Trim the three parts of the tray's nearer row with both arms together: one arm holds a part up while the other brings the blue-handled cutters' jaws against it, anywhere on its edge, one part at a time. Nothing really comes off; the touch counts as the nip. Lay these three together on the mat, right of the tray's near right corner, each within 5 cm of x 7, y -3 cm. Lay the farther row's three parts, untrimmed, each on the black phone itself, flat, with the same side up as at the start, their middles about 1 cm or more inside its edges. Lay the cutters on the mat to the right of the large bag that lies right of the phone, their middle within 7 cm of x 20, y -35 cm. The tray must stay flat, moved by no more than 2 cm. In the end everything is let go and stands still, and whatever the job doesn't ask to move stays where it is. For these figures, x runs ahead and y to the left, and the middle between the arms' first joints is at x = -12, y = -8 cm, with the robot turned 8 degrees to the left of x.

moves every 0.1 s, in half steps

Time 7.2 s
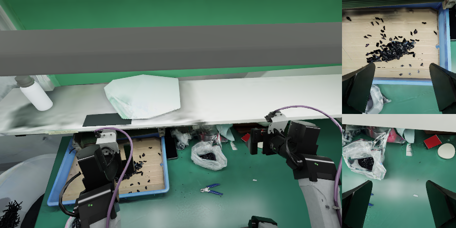C547 R590641345489556582599499514087 L448640324490552585599501511087

R491516491498490498500 L507530495490498499486
R484530482498480498500 L516558488480494496486
R475542473496470498500 L522584483472492495492
R477522475502472498500 L518568482476492495500
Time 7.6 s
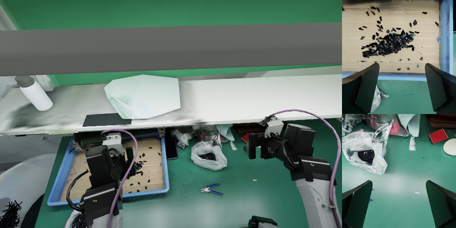C547 R589648343484560579598500520087 L451649323490560580599501511073

R471516472506468497500 L513566479476488495487
R467522470504466497500 L513568479476486495487
R466532468502462496500 L519584476470488494491
R471522474502468496500 L515568480476490495500
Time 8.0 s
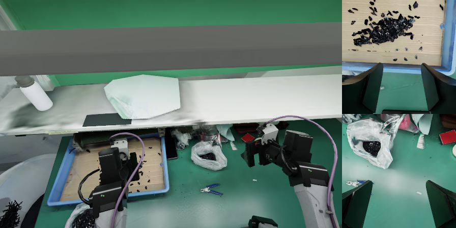C547 R586654339475561575594498533087 L454660320489570571599501514061

R471524474502466498495 L516568486474488495486
R465528472502464498495 L519574492472486495487
R462536465502462498500 L525590493468486494492
R467526470502468498500 L517570492474488495500
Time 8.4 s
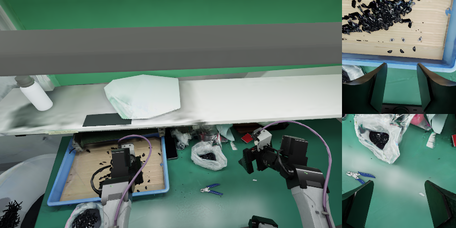C547 R583659336467562571590498544083 L457670320489578561599501516047

R461532469502462498500 L516564504473490493489
R456542466500454498500 L522562519469492488489
R457540469500460498500 L522554519471494488494
R456540468500458498500 L527550525471496488490
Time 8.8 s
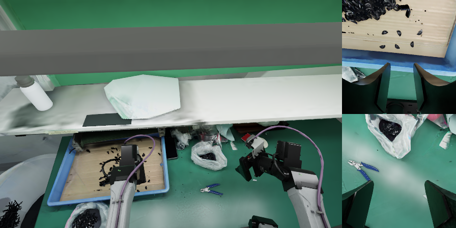C547 R579668332456565563581497559083 L460684321491590544598500519035

R450540468502454498500 L532540536473498487490
R453538470502456500500 L532534536475500487493
R449546470500452500494 L529546524467498486495
R443552469500448500494 L529550512462498485500
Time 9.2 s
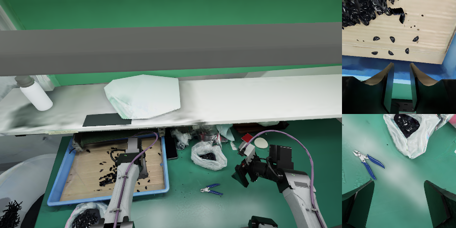C547 R573675329447566553568496573079 L462692327494595530598500520024

R451542474498456502500 L528534505469498486500
R450544478498456502500 L525540491463500487500
R448550482500454502500 L523540481457500489500
R452544482500460502500 L518530484463500489500
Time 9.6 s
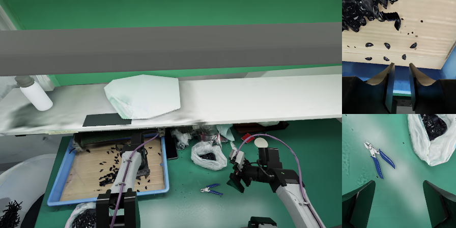C547 R566684325439569538551498586078 L464700329497599515598500521023

R452546484502458502500 L517540476457500491500
R449546488504454502500 L518542466451498490500
R455536490503462504500 L518532472459498491500
R457540489502462504494 L518518470469498492500
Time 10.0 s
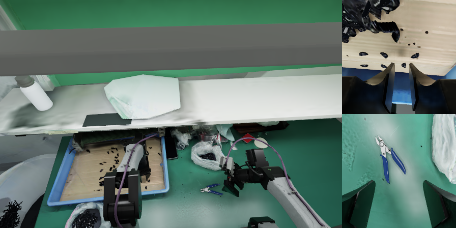C547 R561693322435572524535501594076 L464708328498600498598502521023

R461536491503464504494 L516496470481498492500
R461540489502462504500 L515486478487498492500
R469528490501470506500 L515488480487498492500
R474520495501474506500 L515488480489498495500
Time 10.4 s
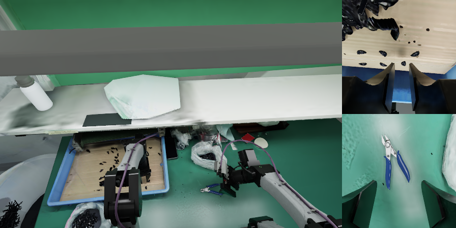C547 R557700321433573514521501598072 L465707327500600495598501521023

R479518493501476506500 L512492481489500495500
R479520491499476506500 L510496481490500497500
R481518490499478508500 L505498489492500497500
R481516490499480508500 L503502494
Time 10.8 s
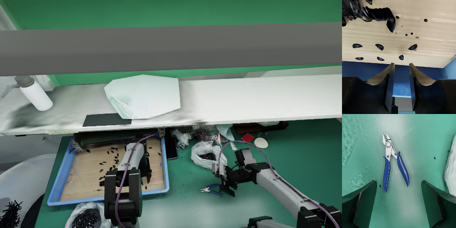C547 R557704321433574508513501599072 L466706325502600491598500521023

R481514488499482508500
R482514486497482508500
R482514486497482508500
R484510486497486508500
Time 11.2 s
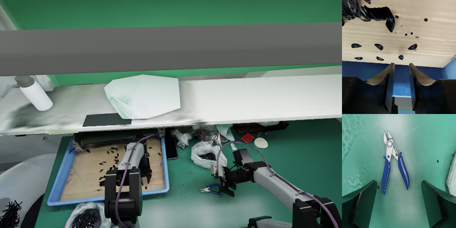C547 R556707321433574504507501600072 L466706325502599490598500521023

R484502486497488508500
R486498486497492508500
R486498484495492509500
R486498484495494509500
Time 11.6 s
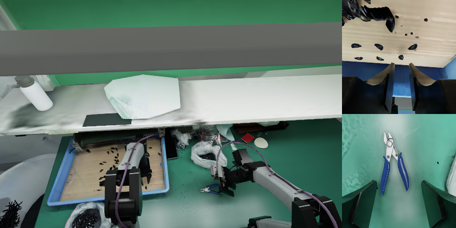C547 R556707321433574504505499600072 L466706325502599490598500521023

R486498484493494509500
R488498486495496507500
R491498491496496503500
R495498493
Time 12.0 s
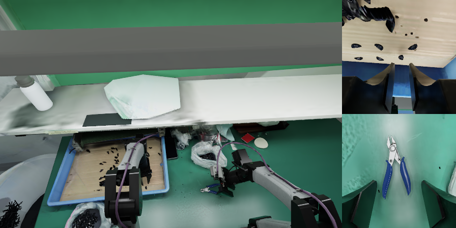C547 R554707321430572502503500600072 L466706325502599490598500521023

R498500496
R500500496
hold
hold
hold
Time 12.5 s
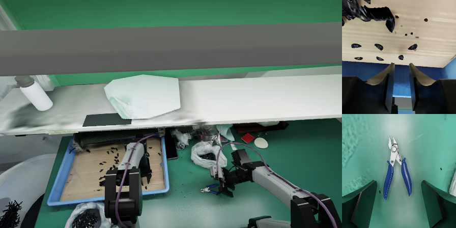C547 R554707320430572501502501600072 L466706325502599490598500521023

hold
hold
hold
hold
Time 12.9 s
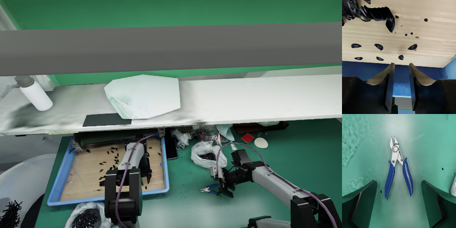C547 R554707320430572500502502600072 L466706325502599490598500521023

hold
R494508501 L498508496
R486518498502498500500 L499514490
R488518501 L499514490
R492524503 L500518484
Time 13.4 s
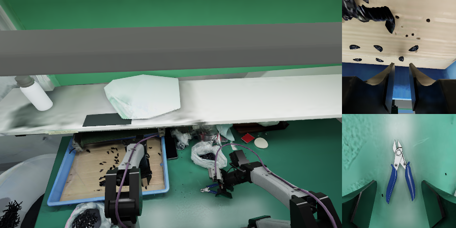C547 R552708319430572498499502600072 L466708324502599489598500521023

R495524505 L499518488
R495520505 L499516488
R497520506 L499508494
R499518506
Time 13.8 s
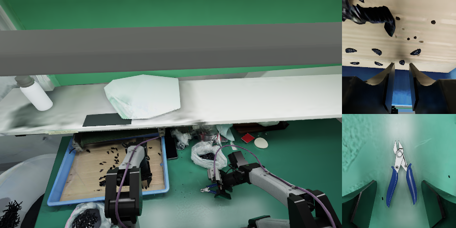C547 R551710318430571498499503600072 L466711322502599488598501521023

R501522506 L500502500
R501522506 L500504498
R501522506 L500510498
R501522506 L500514496
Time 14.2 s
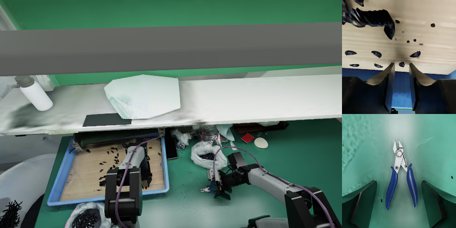C547 R551712318430571498499503600072 L466711322502599489598500521023

R501516506 L500510498
R501512506 L500508496
R502510504 L500506496
R502510502 L500506498
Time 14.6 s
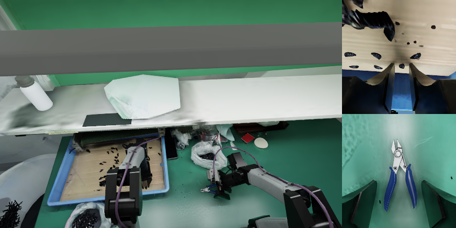C547 R551713319430571498500502600072 L466712322502599490598500521023

R502510502 L498506498
R502508500 L500506498
R502508500 L500506498
R504508497 L500504498
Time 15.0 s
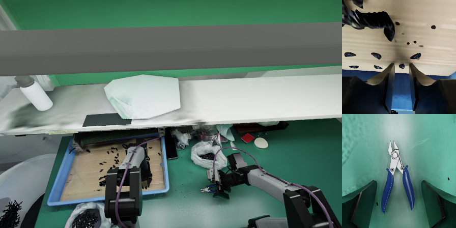C547 R551713320429570500501500600072 L466712322502599490598500521023

R504506497 L500504498
R505506495 L500504498
R507508495 L500504496
R507508495497500496460 L498504496502500500477
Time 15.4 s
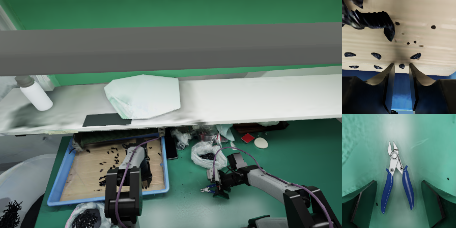C547 R550713320429570501501500600064 L467712322503599490598499521017

R507506495497500496460 L500506496502500500477
R507506495497500496460 L495504495502500504490
R507506493497500496467 L495504495502500504494
R507506493497500496474 L495504495502500504494
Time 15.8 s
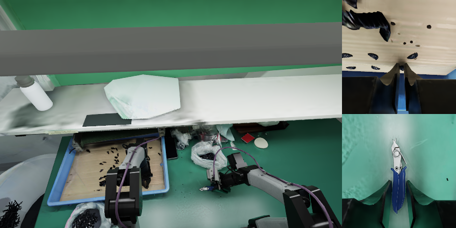C547 R550713320429570501501500600023 L467712323504599490598498522007

R507506493497500496478 L495504495502500504494
R507506493497500496478 L495504495
R507506493497500496478 L495504495
R507506493 L495504495
R505506493 L495504495
R505506493 L495504495
R505506493 L495504495
R505506493 L495504495
R505506493 L495504495
R505506493 L495504495
R505506493 L495504495
R503476490 L494484499509500505494
R502448486494502497490 L494464503519500506494
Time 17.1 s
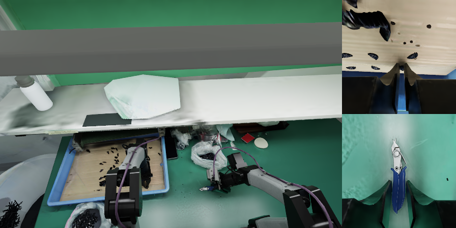C547 R551713320429571500501501600023 L467712322504600491598498522007

R497448477486514502490 L495446507530500506494
R489448476478526511490 L496428516535500506494
R476454483479536520490 L495420522539500507494
R470462478475540523490 L496422520539500509494
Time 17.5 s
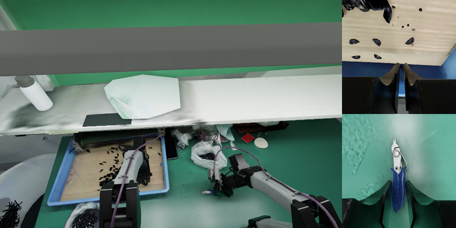C547 R552711314431573499514514598023 L467703324503600507598496521007

R465464474475544527490 L500430514537500509494
R456458483478544532490 L502434514537500509494
R451454490482544534490 L521440513527498507494
R446450493482544536490 L537446511519498506494
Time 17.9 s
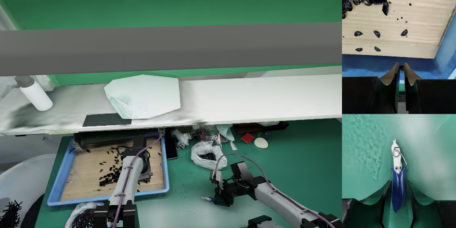C547 R551712306429571504535531588023 L470695324501598519598495519007

R444448495482544536490 L560462503507498505494
R442444495481544538490 L570468501502496504494
R442442495482546536490 L575470497498494504494
R446444497482546536490 L576478491492492503494
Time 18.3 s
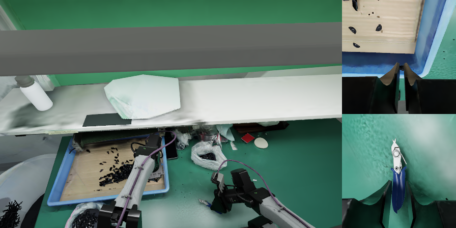C547 R546710300425565510550547573023 L483693325502598520599495516007

R447444502482548532490 L574486487487492505494
R449444504480550532490 L575490483485492504494
R447440506480550532490 L575488483485492504494
R447438506480552532490 L577488483485492504494
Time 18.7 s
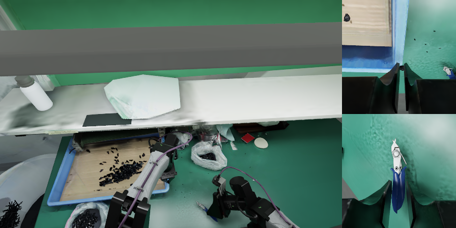C547 R542709295424563517561559553023 L497693323502599513599496515007

R447436508480552532490 L576492485483492504494
R444434509482554534490 L577498483483492504494
R446432514480556534490 L575504483483492504494
R444430513480558536490 L577508481483492504494
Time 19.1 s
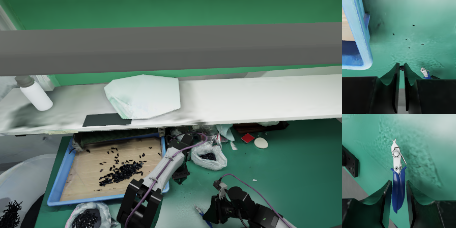C547 R537707290426563524567568531023 L510695321500600506599499516007

R443426517480562536490 L550502486488492503494
R441422519481562540490 L526494489490494501494
R442416527481564542490 L503486488494494501494
R439408535480566546490 L501484492496496500494
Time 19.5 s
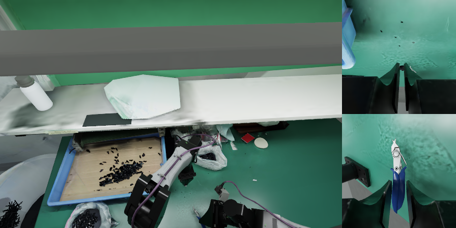C547 R533708286431565532570571506023 L515697320499600503599501517007

R438402549485556544490 L499486494
R435392557492544545490 L499486494
R433382556498532546490 L500488496
R433380552504520547490 L500490496
